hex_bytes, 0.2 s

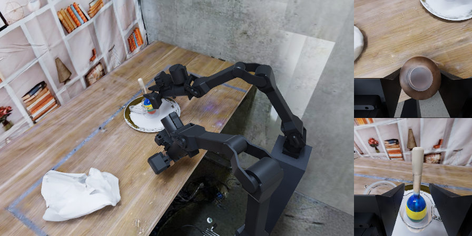R -126 720 929, -89 34 32, 34 0 94, 49. L -31 773 606, -32 87 37, 77 1 64, 48. Camera 848, 0 69 73, 100 0 0

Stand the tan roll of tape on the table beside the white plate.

8027FB75B7F97F58006A57FA8008018037F87FF808
